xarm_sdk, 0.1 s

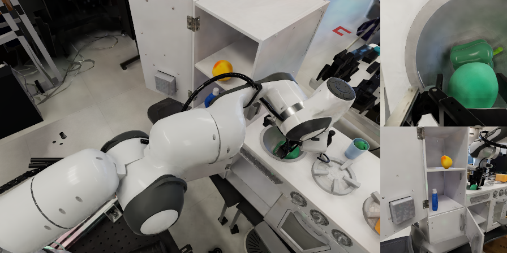R 817 -47 254, 6 11 -99, 99 10 7, 70. Camera 299 -251 987, 31 51 -80, 86 -52 0
arm.set_servo_cartesian([817.1, -46.9, 254.3, 175.7, -6.0, 96.1])
arm.set_gripper_position(676)

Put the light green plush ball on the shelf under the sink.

arm.set_servo_cartesian([820.8, -50.2, 248.9, 175.4, -5.7, 96.2])
arm.set_gripper_position(675)
